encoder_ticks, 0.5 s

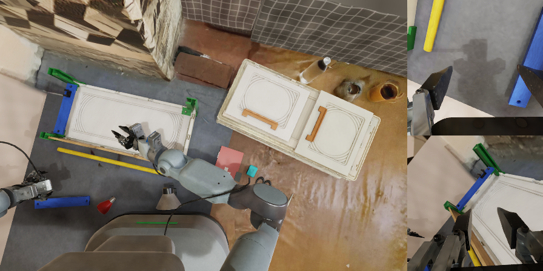R joints -35 63 -50 85 75 4 0, 409 170 222, 45 82 -36, 57 -57 -60, 35. L joints 69 1 27 -103 -13 21 15, 188 496 136, 12 6 -99, -96 -24 -13, 84. Camera 303 -199 1137, 9 2 -100, 0 -100 -2
1646,2764,1480,3021,2901,2098,2053,35,2831,2057,2357,872,1900,2282,2216,84

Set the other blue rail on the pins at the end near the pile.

1646,2764,1480,3021,2901,2098,2053,35,2872,2046,2393,854,1992,2317,2215,84
